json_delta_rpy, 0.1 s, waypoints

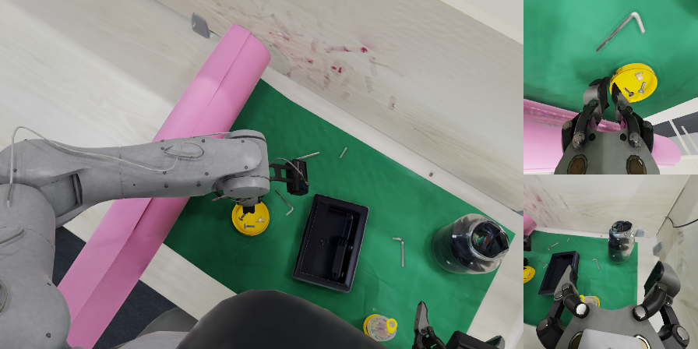R 348 -231 198, 94 17 -29, 17 -99 -2, 121. L 353 196 21, 0 0 -100, -79 -62 0, 2. Camera 175 44 1019, 23 15 -96, 56 -83 0

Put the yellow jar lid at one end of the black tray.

{"left": {"position": {"x": 0.2, "y": -10.1, "z": 16.8}, "rotation": {"roll": -0.2, "pitch": 0.2, "yaw": 0.3}, "grip": 0.00}}
